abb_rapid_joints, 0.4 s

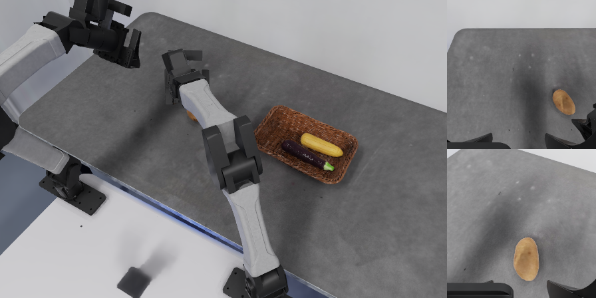R joints 53 130 115 -30 16 17, 379 137 120, 63 37 -68, 49 -87 -2, 74. L joints 0 72 73 -44 -1 1, 332 307 242, 74 1 -67, 0 -100 -2, 74. Camera -221 -313 895, 52 28 -81, 48 -88 0
T_ROB_R: MoveAbsJ [53.0,129.8,115.1,-30.2,16.5,17.2], vmax, fine, tool0;
T_ROB_R: g_MoveTo 74.0;
T_ROB_L: MoveAbsJ [-0.1,71.9,73.3,-43.7,-0.6,0.9], vmax, fine, tool0;
T_ROB_L: g_MoveTo 74.0;

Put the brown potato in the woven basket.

T_ROB_R: MoveAbsJ [52.8,131.2,116.6,-31.4,18.5,18.5], vmax, fine, tool0;
